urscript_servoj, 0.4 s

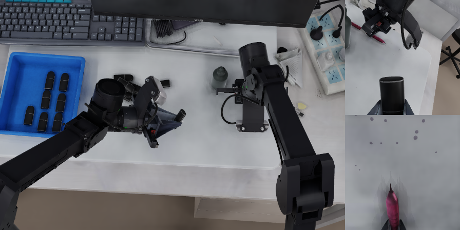R joints 16 122 101 -53 4 -169, 461 -185 14, 24 2 -97, -8 100 0, 8. L joints -28 97 58 6 43 -2, 340 -9 106, 21 -89 -40, -81 -39 44, 20. Camera -1 -39 1110, 33 3 -94, 10 -99 0
servoj([0.2805, 2.1209, 1.7575, -0.9327, 0.0646, -2.9557]) # right
rq_move(231) # right
servoj([-0.4908, 1.6953, 1.0191, 0.0997, 0.7495, -0.0394]) # left
rq_move(198) # left

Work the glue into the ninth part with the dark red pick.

servoj([0.2667, 2.0245, 1.9164, -1.1551, -0.1379, -2.8872]) # right
rq_move(255) # right
rq_move(231) # left
